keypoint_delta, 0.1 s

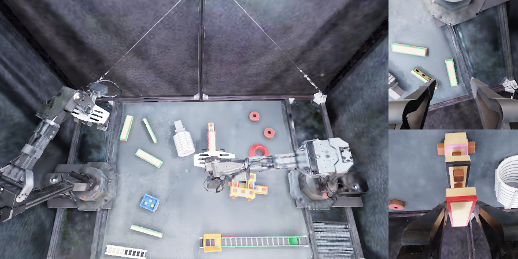R 58 946 305, 0 86 50, -100 0 0, 31. L -382 820 373, -1 100 0, -94 -1 34, 55. Camera 1056, -2 92 40, 100 2 0

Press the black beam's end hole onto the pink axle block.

R500502501470499500531499500 L500500500496500501504500498
